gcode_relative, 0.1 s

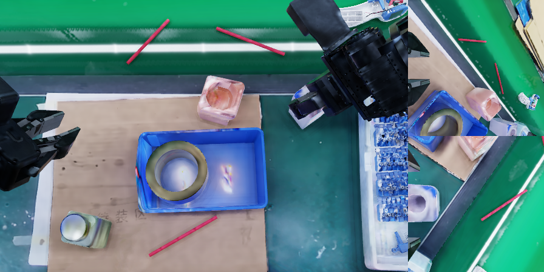R 409 -140 111, 22 14 -97, 57 -82 1, 80. L 334 237 175, 49 -48 -73, -69 -72 1, 28. Camera 157 4 844, 24 5 -97, 1 -100 -4

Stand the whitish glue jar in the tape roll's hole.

T1 G91 G1 X-0.8 Y1.0 Z-7.5 A0.0 B0.0 C0.0 S80.3
T2 G91 G1 X0.0 Y0.0 Z0.0 A0.0 B0.0 C0.0 S28.1
